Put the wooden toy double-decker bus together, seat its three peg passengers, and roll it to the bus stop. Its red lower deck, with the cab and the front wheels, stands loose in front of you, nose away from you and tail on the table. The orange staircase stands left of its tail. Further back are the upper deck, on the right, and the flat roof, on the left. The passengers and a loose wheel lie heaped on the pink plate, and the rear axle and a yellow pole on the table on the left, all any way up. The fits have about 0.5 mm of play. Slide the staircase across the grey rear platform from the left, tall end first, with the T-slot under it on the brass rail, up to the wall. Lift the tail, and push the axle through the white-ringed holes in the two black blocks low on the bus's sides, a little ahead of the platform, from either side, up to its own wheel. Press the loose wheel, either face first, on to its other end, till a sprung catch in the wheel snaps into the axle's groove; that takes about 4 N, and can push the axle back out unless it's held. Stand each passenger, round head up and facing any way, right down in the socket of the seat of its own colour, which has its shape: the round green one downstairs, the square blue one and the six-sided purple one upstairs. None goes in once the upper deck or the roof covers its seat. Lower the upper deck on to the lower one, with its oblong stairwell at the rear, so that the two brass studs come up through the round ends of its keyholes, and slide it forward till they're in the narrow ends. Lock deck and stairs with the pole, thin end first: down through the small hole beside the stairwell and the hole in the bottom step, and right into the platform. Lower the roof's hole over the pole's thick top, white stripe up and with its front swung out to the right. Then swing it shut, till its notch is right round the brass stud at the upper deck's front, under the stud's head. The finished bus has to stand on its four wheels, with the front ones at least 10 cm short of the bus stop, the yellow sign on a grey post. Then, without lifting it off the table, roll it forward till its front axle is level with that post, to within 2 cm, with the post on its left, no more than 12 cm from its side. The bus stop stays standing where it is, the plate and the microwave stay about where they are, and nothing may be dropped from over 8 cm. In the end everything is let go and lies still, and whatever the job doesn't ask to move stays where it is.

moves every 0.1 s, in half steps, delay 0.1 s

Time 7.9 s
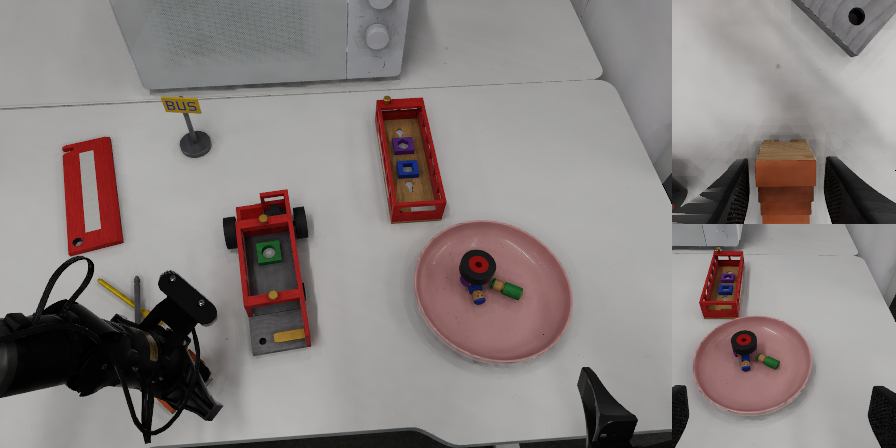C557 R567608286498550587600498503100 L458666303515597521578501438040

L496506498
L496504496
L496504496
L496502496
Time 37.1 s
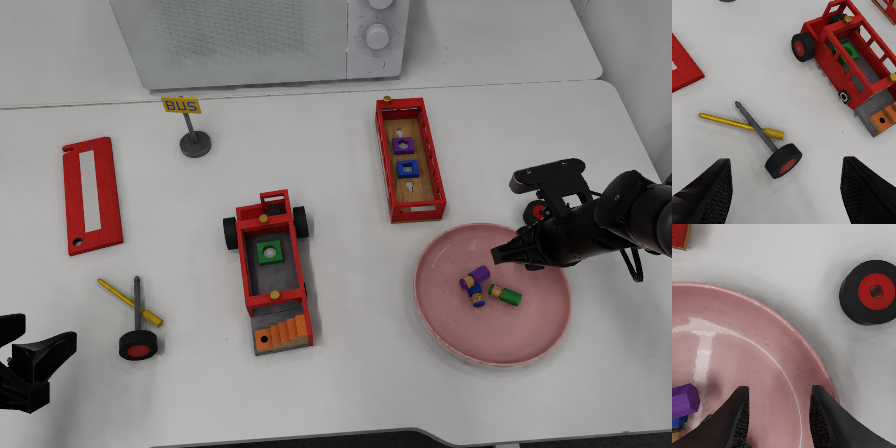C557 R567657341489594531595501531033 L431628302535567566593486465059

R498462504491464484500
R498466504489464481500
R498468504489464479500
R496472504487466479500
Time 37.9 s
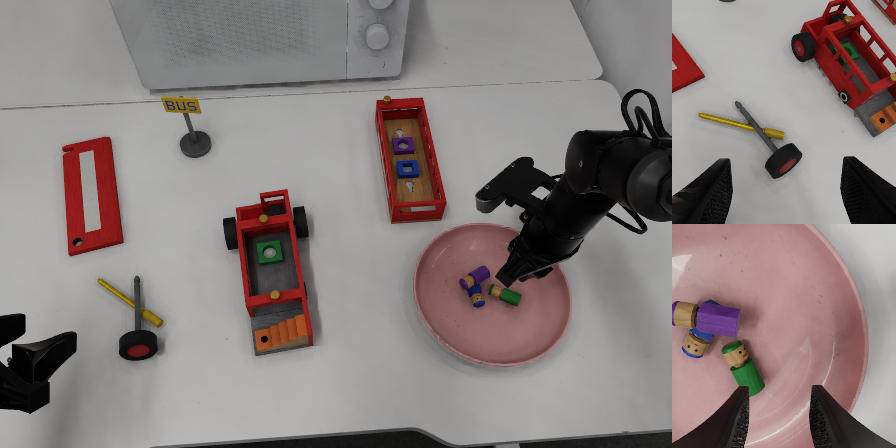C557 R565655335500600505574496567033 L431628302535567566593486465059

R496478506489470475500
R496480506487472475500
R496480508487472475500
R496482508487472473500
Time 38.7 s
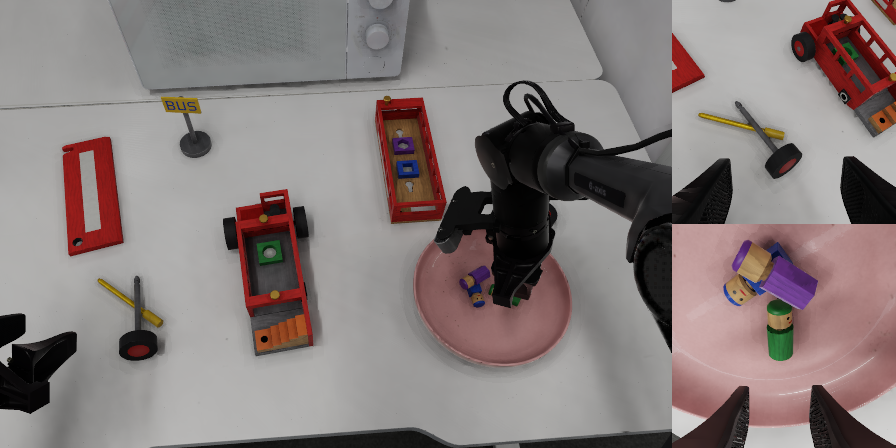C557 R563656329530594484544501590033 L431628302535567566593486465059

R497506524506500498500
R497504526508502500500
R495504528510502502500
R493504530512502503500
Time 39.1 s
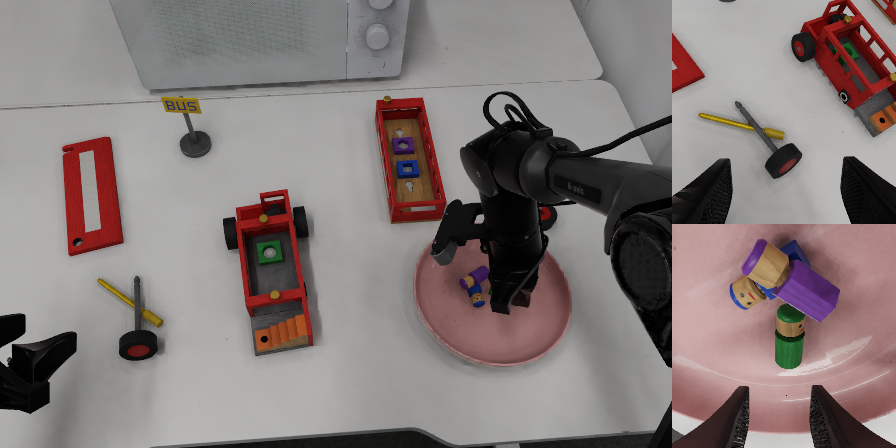C557 R564659328534592481541504591033 L431628302535567566593486465059

R493504530512502503500
R495504528512504503500
R495498528512504503500
R495494526512504503500
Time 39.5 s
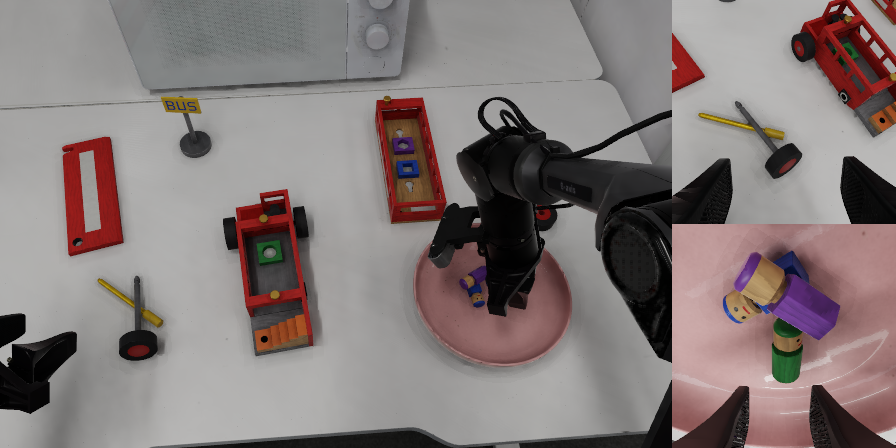C557 R564661328534592481541504591033 L431628302535567566593486465059

R495490526512502503500
R495488526512502503500
R495488526512502503500
R495488526512502503500
R495490522510502502500
R495490518508502502500
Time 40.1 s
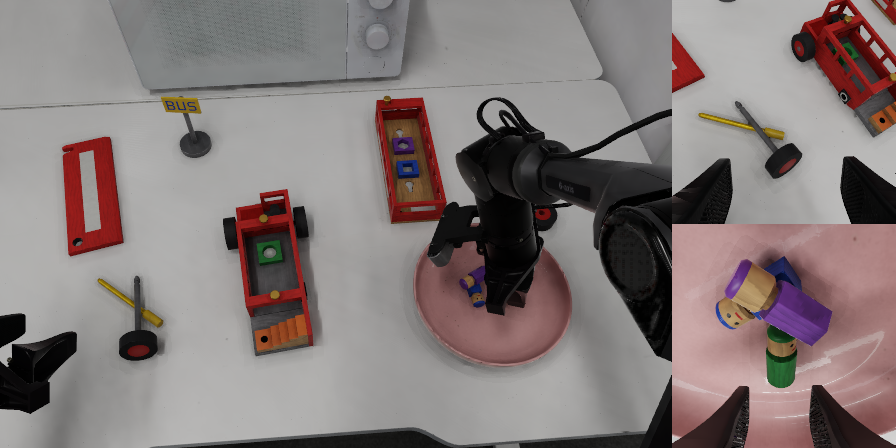C557 R563662330534592482542502591033 L431628302535567566593486465059

R497492512506502502500
R500494506
R500496502
hold
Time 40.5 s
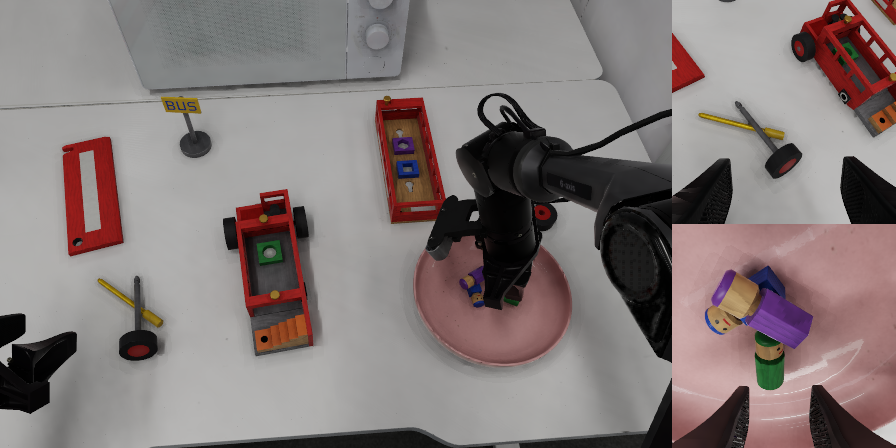C557 R563661331533593485542500591033 L431628302535567566593486465059

hold
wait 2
R494510496500500502500
R490518494502502504500
R488522489
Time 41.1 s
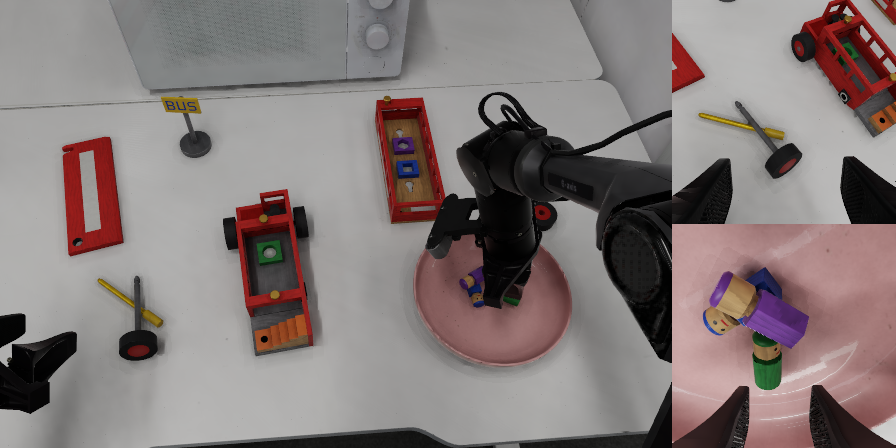C557 R562661332533594486542499591033 L431628302535567566593486465059

R493522486
R495522488
R497524488
R499526488
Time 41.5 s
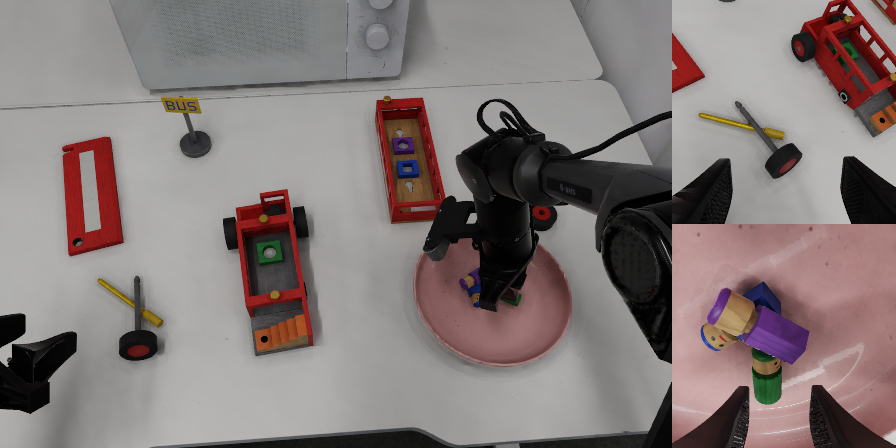C557 R562663332532594488543497590033 L431628302535567566593486465059

R501530488
R501528488
R501524486
R503518486
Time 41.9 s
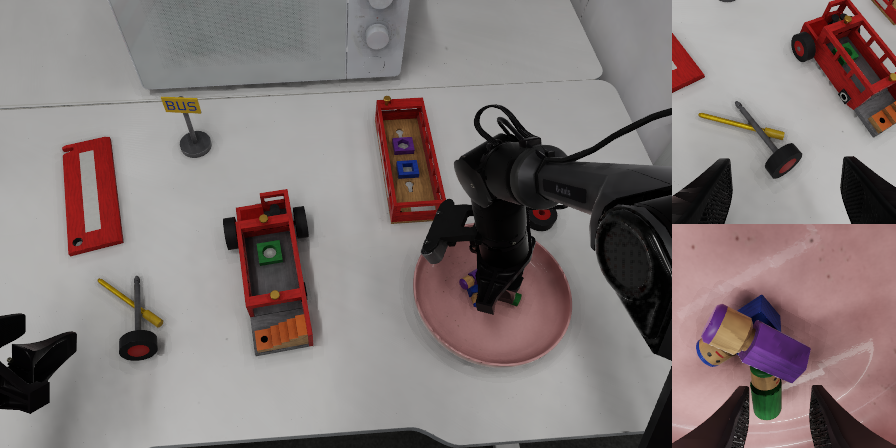C557 R561665332531594488543497590033 L431628302535567566593486465059

R503514486
R503514486
R503514486
R503514486494500500480
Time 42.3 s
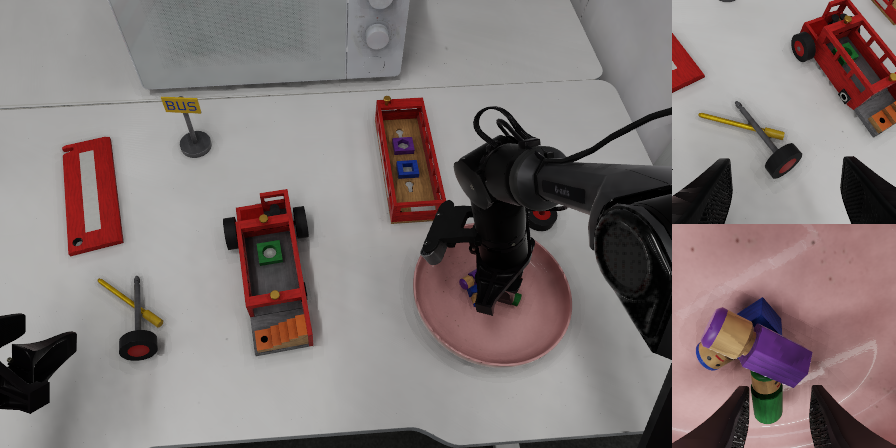C557 R561666332531594488543498590033 L431628302535567566593486465059

R502510490496500500480
R500506494498500500490
R500504496498500500495
R500504496498500500495
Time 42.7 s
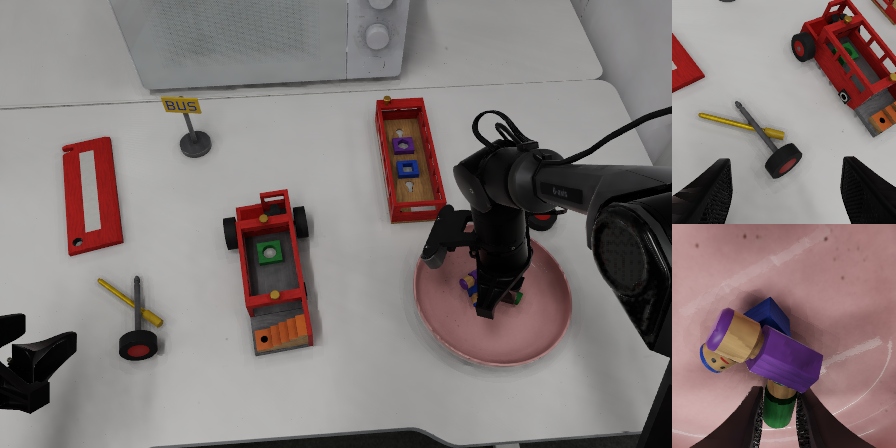C557 R562666331531594487543498590018 L431628302535567566593486465059

R500504496498500500495
R500504496500500500505
R500502496
R500502496
R500502496
R500502496
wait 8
R500480498
R500458496
R498428500504498502500
R498402508510496504500
R495374516522494509500
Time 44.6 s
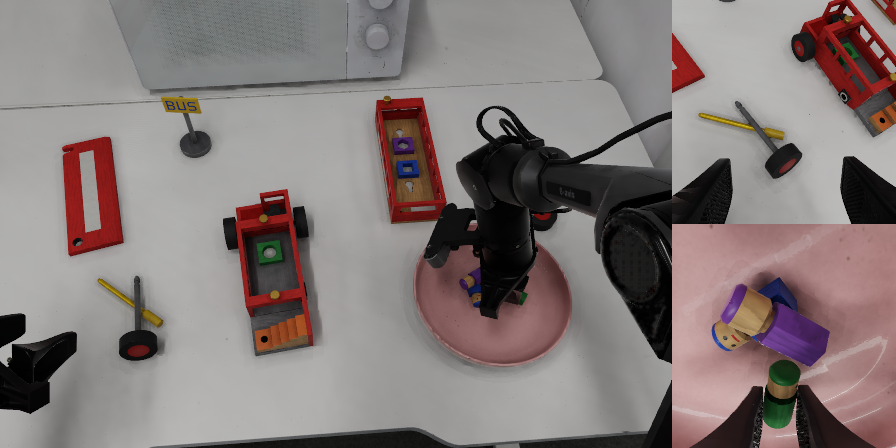C557 R562662330531594486543499590018 L431628302535567566593486465059

R493356522532492511500
R479364531539492516500
R464380538543492522500
R442416547539492528500
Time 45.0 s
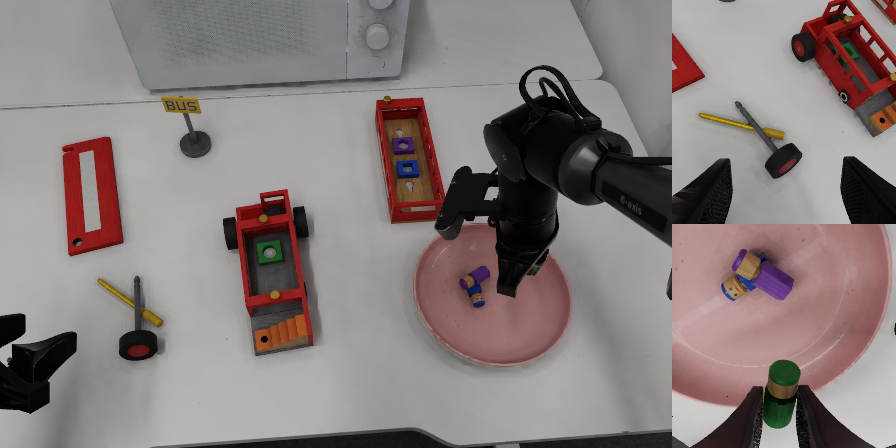C557 R561644332526597501541488591018 L431628302535567566593486465059

R425442557535492532500
R431458555529492527500
R427464557529494527500
R423468559529494529500
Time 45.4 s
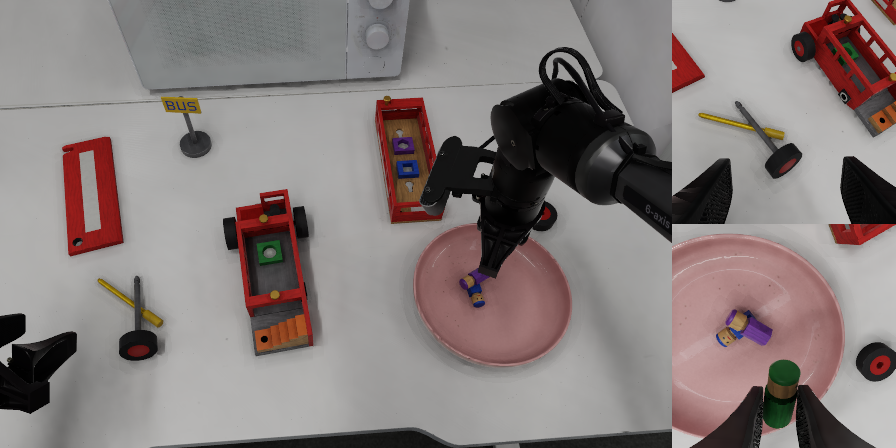C557 R552639338512598515540481590018 L431628302535567566593486465059

R423470559527496529500
R419472562525498531500
R415474562525498531500
R417472562525498529500
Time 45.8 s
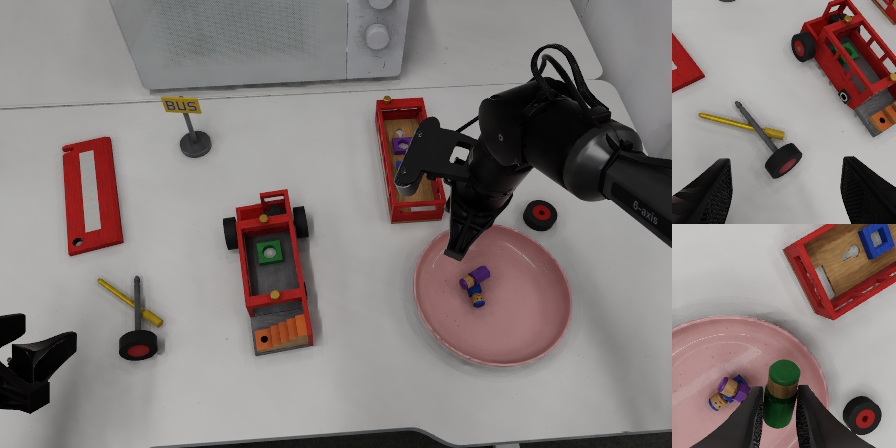C557 R540638345498597525543478588018 L431628302535567566593486465059

R415472564525500531500
R415470566525500531500
R417470562525502531500
R417468564525504531500
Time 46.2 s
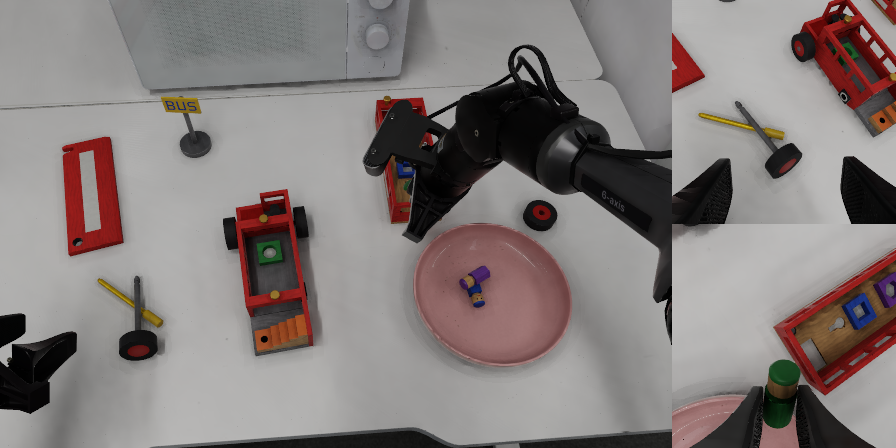C557 R528639353484593534547477585017 L431628302535567566593486465059

R417468566527506533500
R423466565525506531500
R423466567525508533500
R423464571527510533500
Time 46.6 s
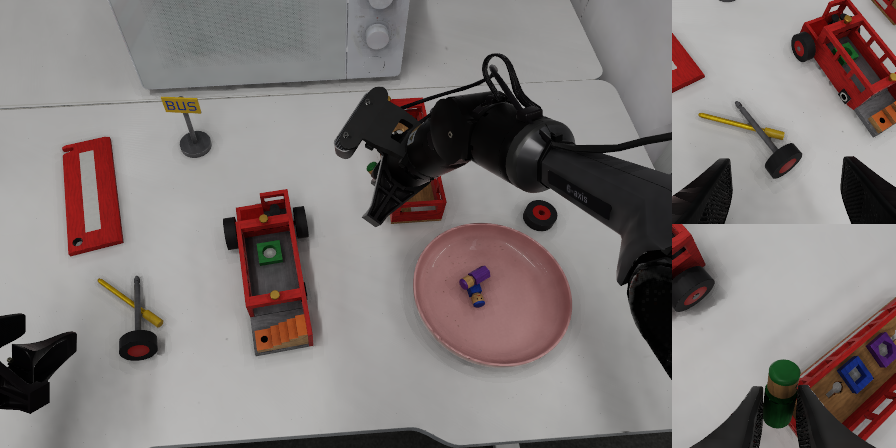C557 R516640361472586542554478581017 L431628302535567566593486465059

R431464563525510529500
R433464567525514531500
R431466573527518533500
R445464562523516527500
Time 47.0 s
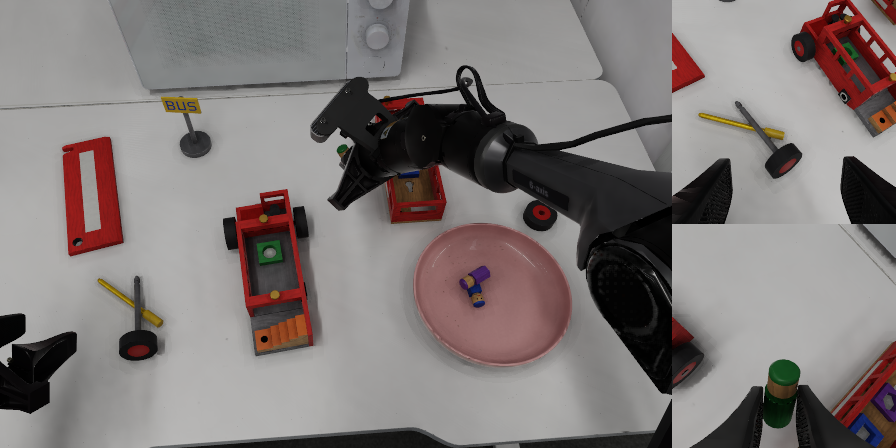C557 R505641370463576553564480574017 L431628302535567566593486465059

R449468566525520527500
R449470572525524531500
R446472578528530535500
R448474578528532537500
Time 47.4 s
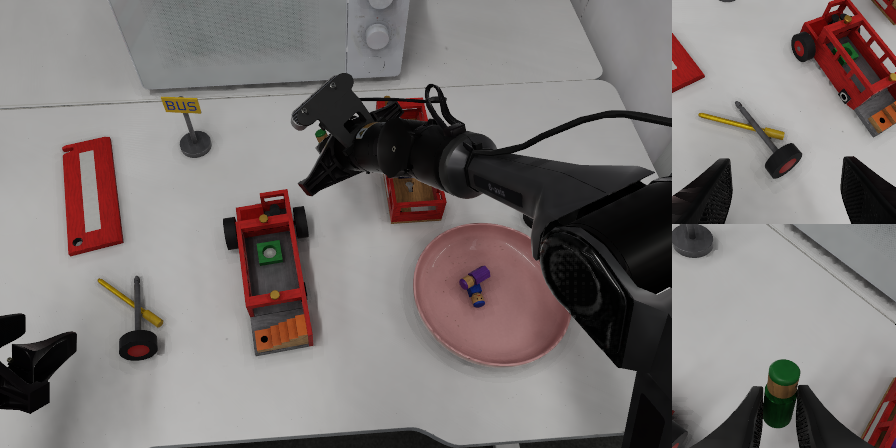C557 R498644379461566564575482564017 L431628302535567566593486465059

R459476572528534537500
R467478571528536535500
R479482565529538531500
R489486562529540527500
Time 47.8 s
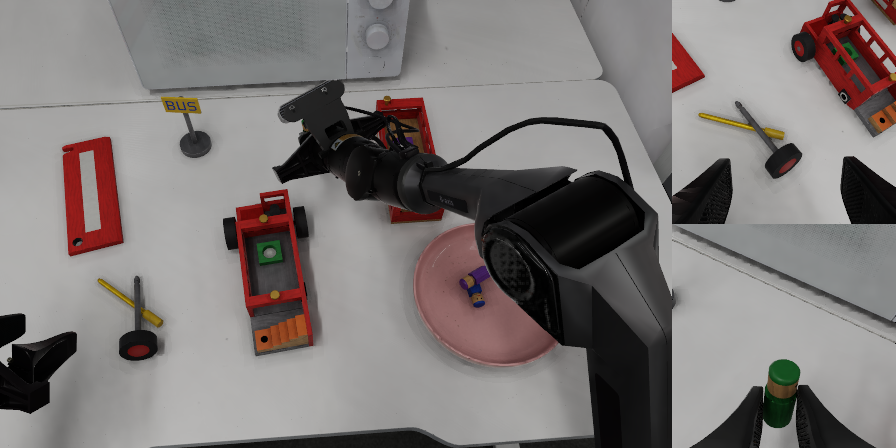C557 R493649387465554576587488548017 L431628302535567566593486465059

R504494554529542523500
R514502547529544519500
R520508537525540513500
R521506529522536511500
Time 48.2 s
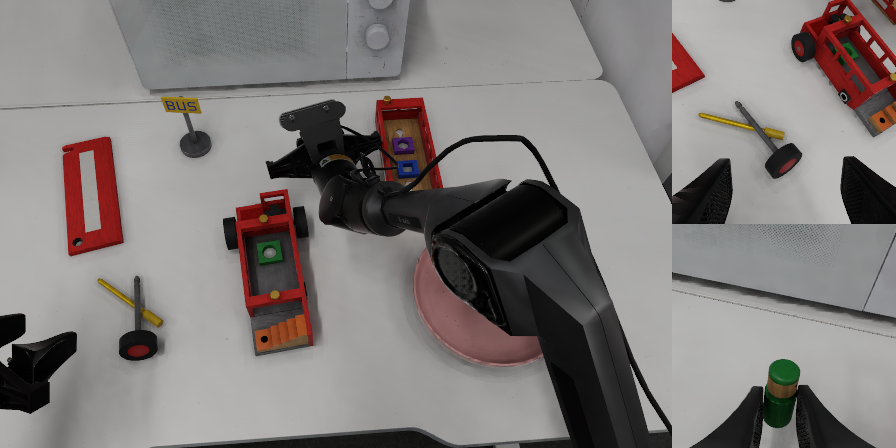C557 R495656393480543588596493526017 L431628302535567566593486465059

R519500523518528509500
R509484520516520507500
R499480518514510505500
R493478518512504505500
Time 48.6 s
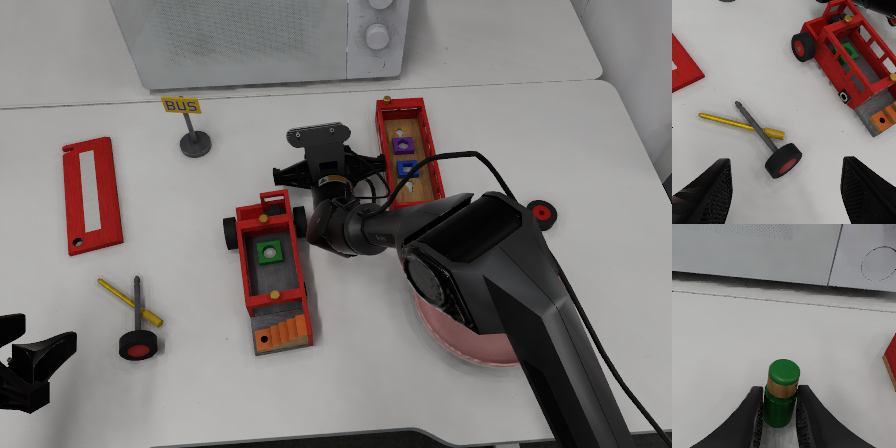C557 R499663394493538592599493511017 L431628302535567566593486465059

R489480516512500505500
R489480516510500504500
R487478517510500506500
R487482515508498504500
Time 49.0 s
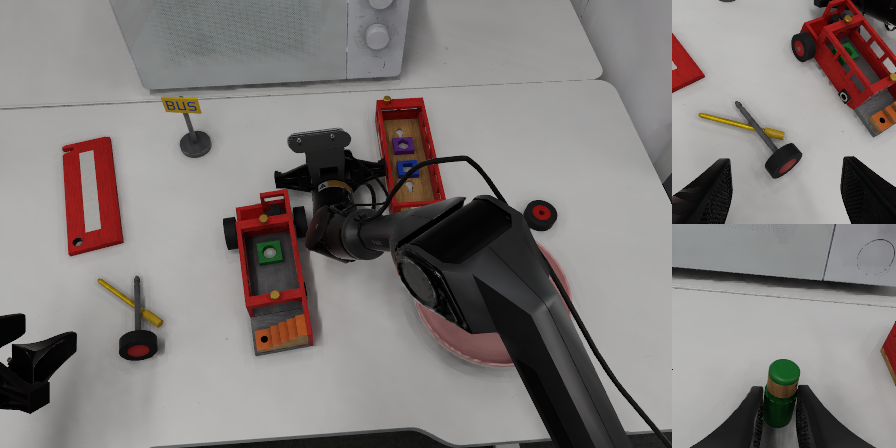C557 R499665395495537593599493509017 L431628302535567566593486465059

R487488513508498504500
R487492511506498504500
R489490512504498504500
R490490510
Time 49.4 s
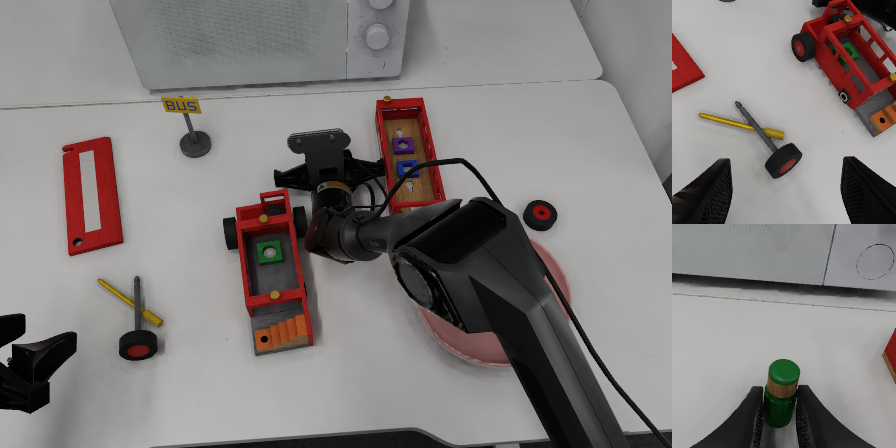C557 R499665396495534594599493508017 L431628302535567566593486465059

R490490508
R490490508
R490490508
R490492508
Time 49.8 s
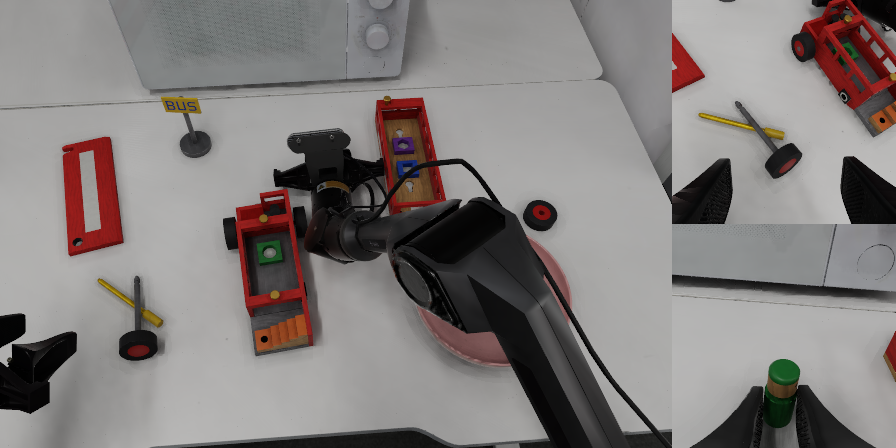C557 R499665396494534594599494508017 L431628302535567566593486465059

R492492506
R494492504
R498494502
R500494502
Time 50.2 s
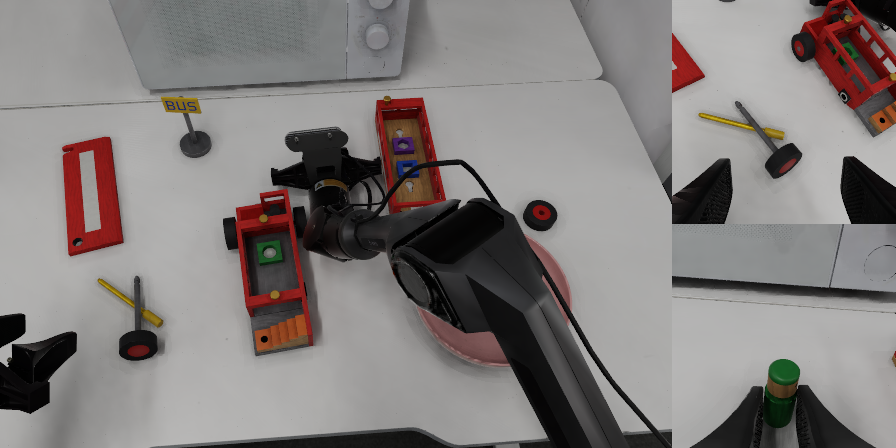C557 R498665396493534594599495509017 L431628302535567566593486465059

R500494500
R500494500
R500494500
R500496500
R502496502
R502496502
R500496500
hold
R500496500
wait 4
R500500500502500498500
R498502498502500494500
R496502496500502494500
R494504496500502492500
R496504496502502494500
R496504498
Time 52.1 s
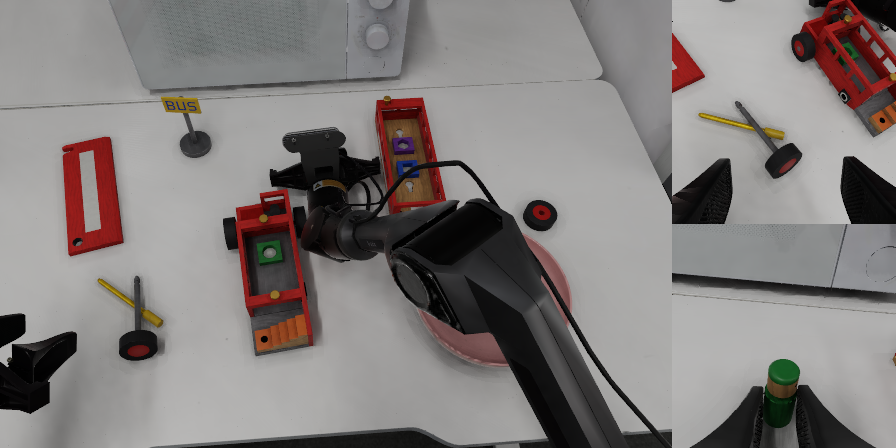C557 R497665396494534594599492510017 L431628302535567566593486465059

hold
hold
R500502500500500498514
R500504500500500498514
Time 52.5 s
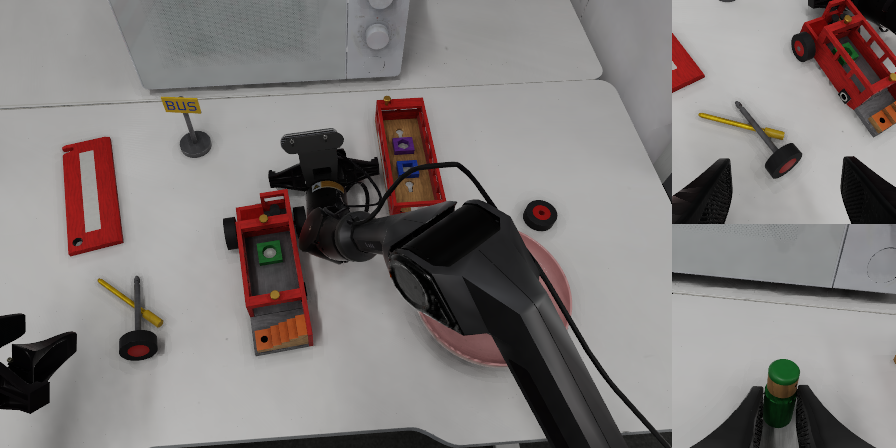C557 R497665396494534594599492509020 L431628302535567566593486465059

R500504500500500498508
hold
hold
hold
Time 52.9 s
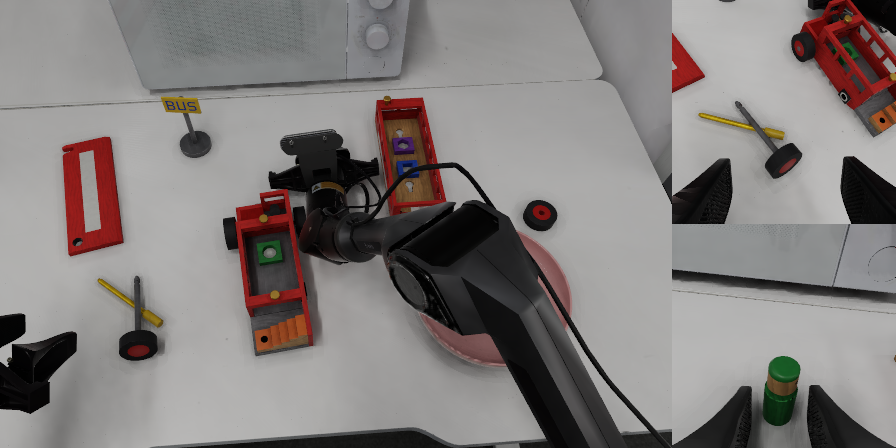C557 R497666396494534594599491510030 L431628302535567566593486465059

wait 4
R502468498
R502436494500502500500
R506406494496498504500
R506388494492492508500
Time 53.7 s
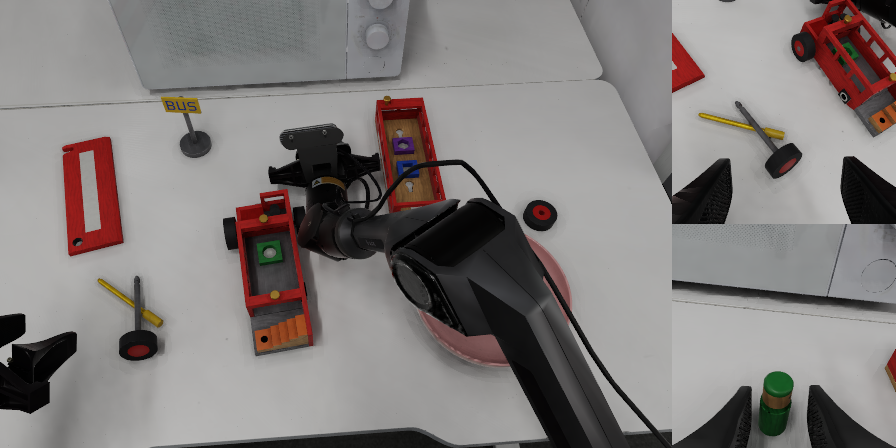C557 R497661396495533594599491508030 L431628302535567566593486465059

R504414496481480515500
R504448496475472521500
R508478498469470521500
R504494496465468520500
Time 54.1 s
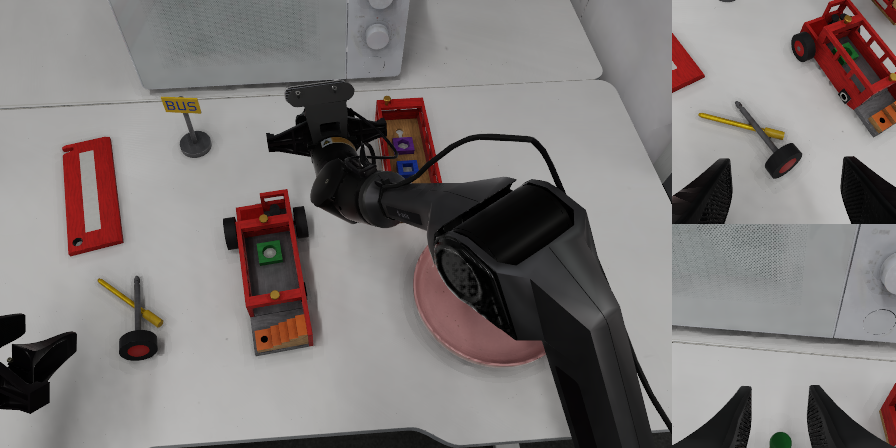C557 R497646396483540590598501519030 L431628302535567566593486465059

R500500494461470516500
R500500494459472512500
R498500496458476506500
R500498496456478500500
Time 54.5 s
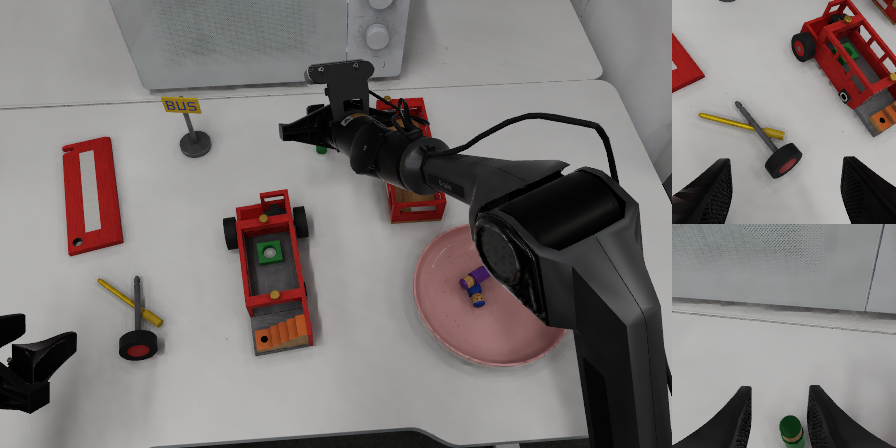C557 R497647396465555576594516532030 L431628302535567566593486465059

R500504496456486490500
R502516492455494480500
R508530492459508470500
R512534493466516462500
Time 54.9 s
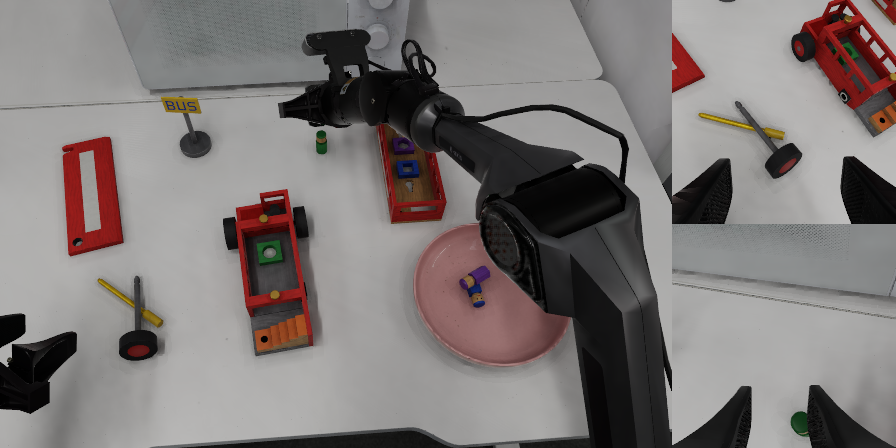C557 R496645397462571560592519535030 L431628302535567566593486465059

R512538493476524461500
R512542493482530461500
R512542495489524473500
R514540495493516486500
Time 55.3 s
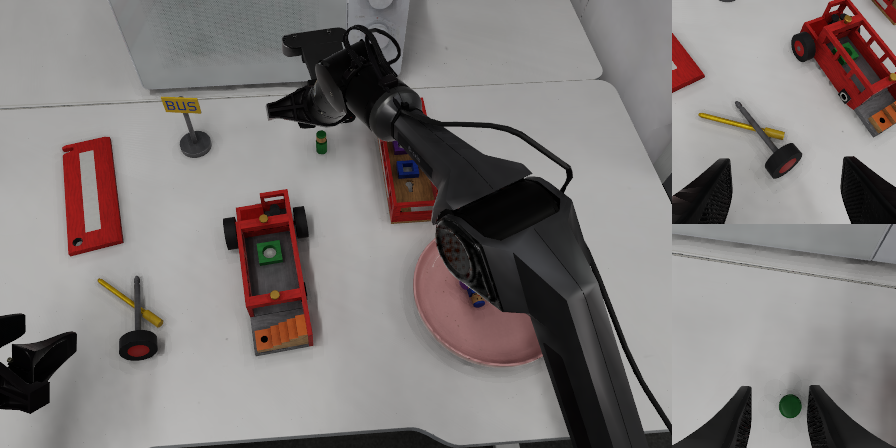C557 R495651397483583553597504524030 L431628302535567566593486465059

R514534499496508494500
R512526501
R512524503
R512526503
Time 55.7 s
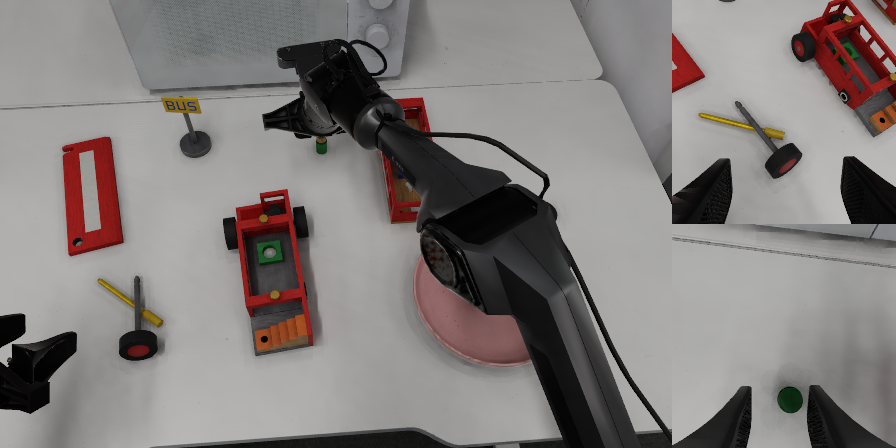C557 R495655396488584552598501520030 L431628302535567566593486465059

R512528501
R512526501
R512520501
R514514499
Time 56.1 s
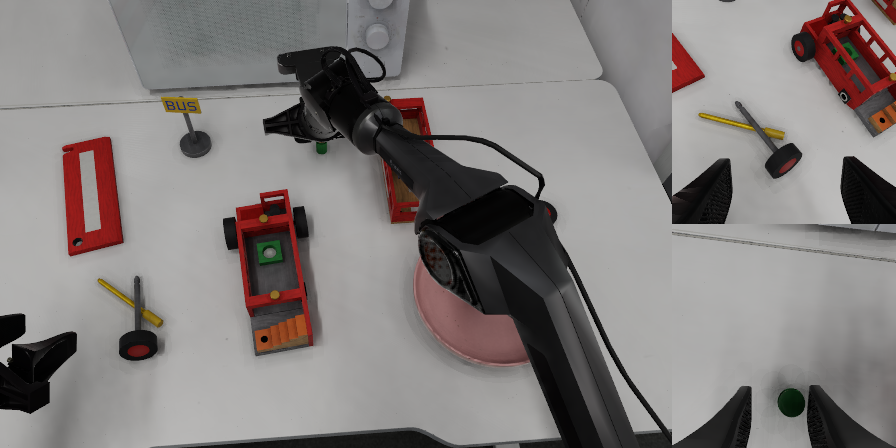C557 R495658396488584552598501520030 L431628302535567566593486465059

R514510499
R514508501
R512506501
R512506501
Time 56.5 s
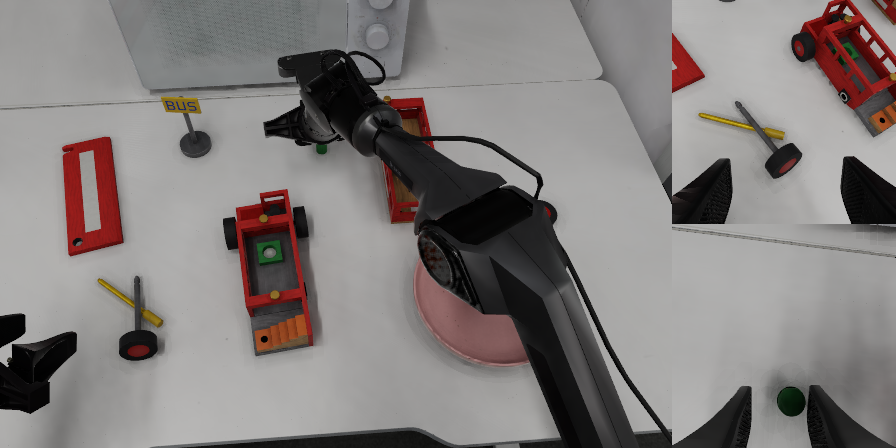C557 R495659396488585552598501520030 L431628302535567566593486465059

R510504500
R508504500
R506502500
R506502498
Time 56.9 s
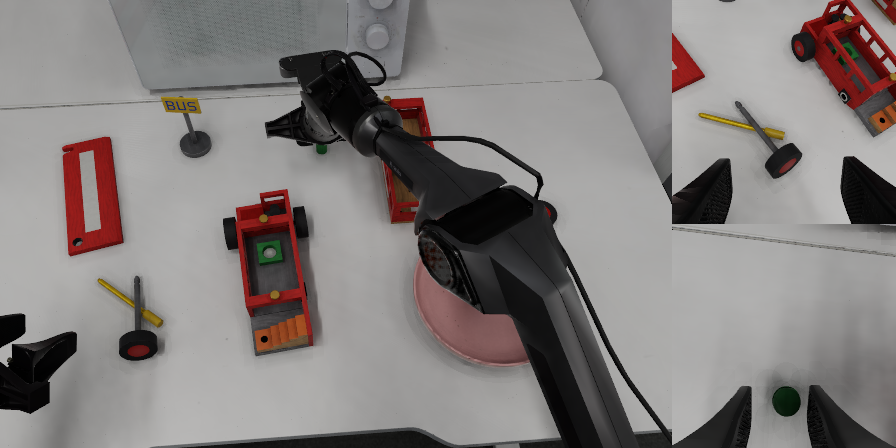C557 R496659396489585552598501519030 L431628302535567566593486465059

hold
hold
R498496502
R498494502
